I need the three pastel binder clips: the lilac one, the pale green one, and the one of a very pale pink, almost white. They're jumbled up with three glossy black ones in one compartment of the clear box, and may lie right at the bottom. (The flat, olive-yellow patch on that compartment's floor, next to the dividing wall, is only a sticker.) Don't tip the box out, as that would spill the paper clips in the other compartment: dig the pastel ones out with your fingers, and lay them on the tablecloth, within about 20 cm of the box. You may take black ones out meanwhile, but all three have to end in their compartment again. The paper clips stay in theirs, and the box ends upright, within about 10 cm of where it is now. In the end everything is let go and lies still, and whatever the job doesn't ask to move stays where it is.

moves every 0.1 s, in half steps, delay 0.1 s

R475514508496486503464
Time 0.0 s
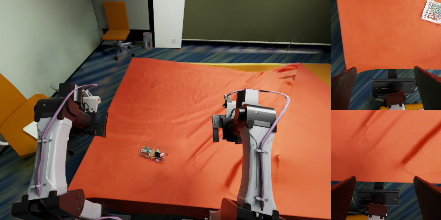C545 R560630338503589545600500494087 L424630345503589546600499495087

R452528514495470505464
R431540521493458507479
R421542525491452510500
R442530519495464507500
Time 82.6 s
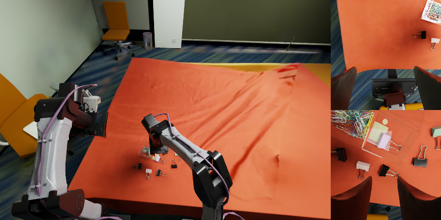C545 R490676348496595530600502506038 L424630345503589546600499495087

R509508557514556498500
R508504547512542498500
R507502541512528500500
R506500536512518502500
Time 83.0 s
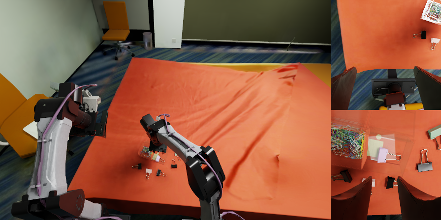C545 R490680353505594532599500484038 L424630345503589546600499495087

R505502532510512500500
R510510523506508497500
R513516520504506497500
R513516518504504497500
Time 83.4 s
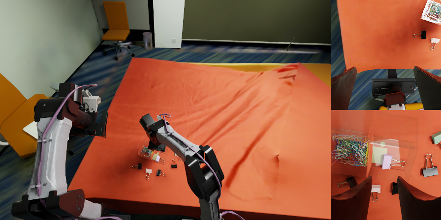C545 R489681356504593536598503480038 L424630345503589546600499495087

R514518514501504496500
R514516514501504496500
R516512512501504496500
R516506510501504496500
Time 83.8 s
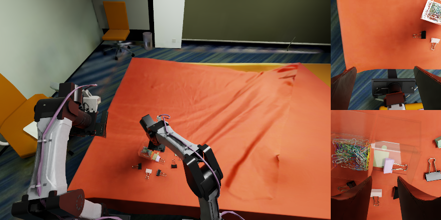C545 R488683357504593536598503480038 L424630345503589546600499495087

R516504512501504496500
R516502512501504496500
R516502512501504496500
R516500512501504496500
R516500512501504496500
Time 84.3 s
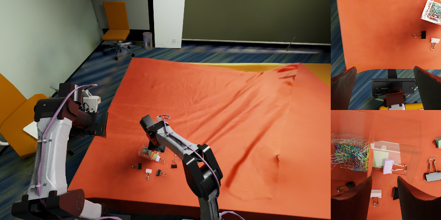C545 R488684357505593536598503480038 L424630345503589546600499495087

R516500512
R516500512501504496500
R516498512
R512498510
R507496507
R503494506
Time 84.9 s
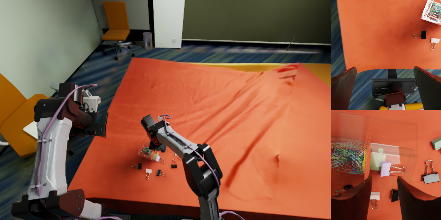C545 R490685358506593536598502478038 L424630345503589546600499495087

R503494506
R503494506
R503494506
R503494506
R503494504
R501494504
R499494504
R499494504
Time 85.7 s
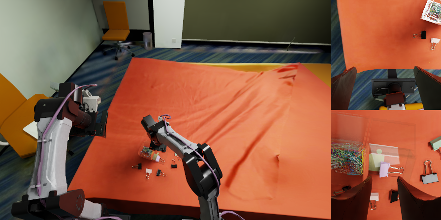C545 R490685358507593536597501478038 L424630345503589546600499495087

R499494504
R499494504
R499494504
R498494502
R498496502
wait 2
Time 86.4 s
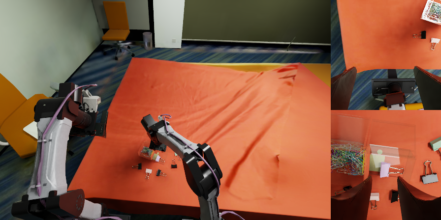C545 R490684358507593536597501478038 L424630345503589546600499495087

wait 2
R500504498500500502490
R499512496500502502490
R499514494498502502494
R501522492
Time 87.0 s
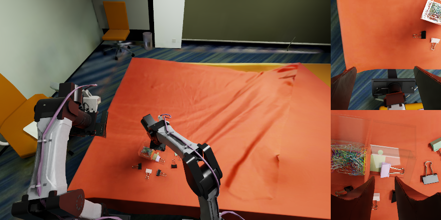C545 R490684359507593537597502478029 L424630345503589546600499495087

R502528489498504500500
R504530487
R504530487
R502532489
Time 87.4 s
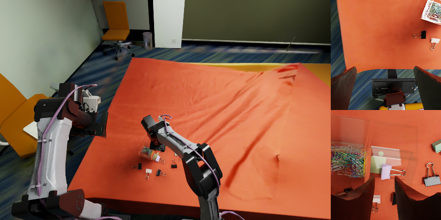C545 R490686359506593537597503477029 L424630345503589546600499495087

R502532489
R504534489
R504534489
R504534489
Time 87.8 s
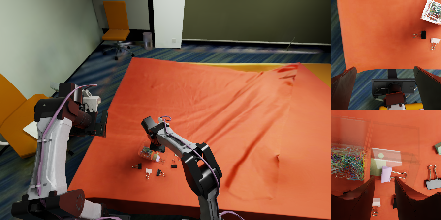C545 R490688359506593537597503477029 L424630345503589546600499495087

R506534489
R506534489
R506534489
R506534489
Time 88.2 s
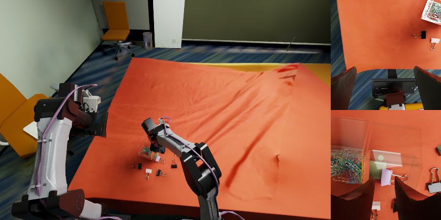C545 R490690359506593537597503477029 L424630345503589546600499495087

R506534489
R506532489
R506534489
R508534489
